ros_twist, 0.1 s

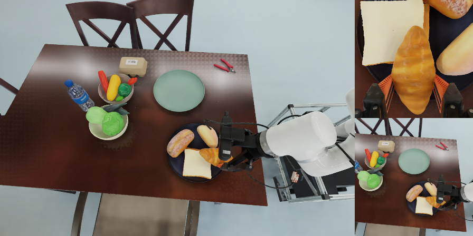R 667 105 44, 40 -8 -91, -19 -98 0, 63. Camera 851 297 797, -2 -45 -89, -100 5 0

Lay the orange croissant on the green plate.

twist: {linear: {x: 0.001, y: -0.008, z: 0.031}, angular: {x: 0.02, y: -0.01, z: 0.00}}
gripper: {position: 0.023}
